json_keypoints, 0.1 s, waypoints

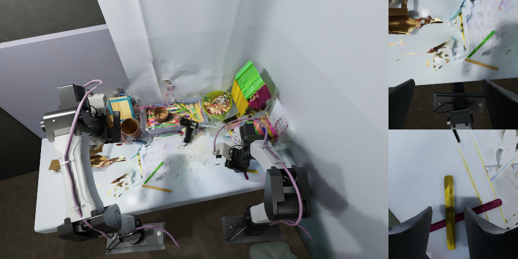R 243 -208 32, 9 34 -94, 96 -27 0, 41. L 269 278 302, 46 1 -89, 3 -100 1, 87. Camera -97 0 920, 53 -3 -85, -8 -100 -1
{"right": {"points": [232.3, -248.3, 144.7, 214.2, -199.3, 32.4, 272.8, -215.8, 32.3]}, "left": {"points": [213.5, 277.0, 408.9, 270.6, 224.7, 302.7, 266.8, 331.6, 301.9]}}

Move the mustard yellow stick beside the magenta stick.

{"right": {"points": [234.5, -246.0, 142.8, 216.5, -194.5, 31.8, 274.4, -209.7, 31.5]}}
